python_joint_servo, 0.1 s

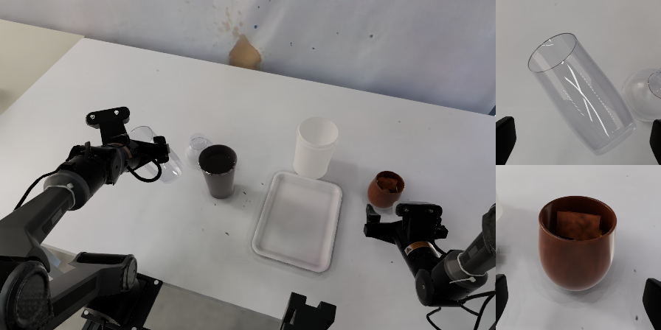R joints 19 109 -13 0 -66 1, 332 -203 59, 87 24 -42, 27 -96 0, 100. L joints 15 58 -24 4 16 -16, 259 369 148, 66 22 -71, 41 -91 10, 100. Camera -125 1 727, 58 18 -80, 29 -96 0
right.servo_j([0.337, 1.910, -0.227, 0.002, -1.157, 0.021])
right.gripper.move(0.100)
left.servo_j([0.255, 1.016, -0.413, 0.075, 0.273, -0.284])
left.gripper.move(0.100)

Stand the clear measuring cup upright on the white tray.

left.servo_j([0.352, 1.411, -0.823, -0.089, 0.652, -0.379])
